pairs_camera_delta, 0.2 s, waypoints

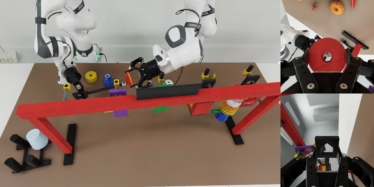R -266 2 805, 55 67 -50, 10 54 83, 46. L -53 -66 821, -86 34 39, 34 94 -6, 70. Camera 876, 2 -58 -81

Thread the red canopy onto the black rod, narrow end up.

R: position x=+38 y=-12 z=+3 rotation rx=-0.7 ry=-2.3 rz=-3.8 grip=-40 | L: position x=+0 y=+0 z=+0 rotation rx=+0.0 ry=+0.0 rz=+0.0 grip=-41
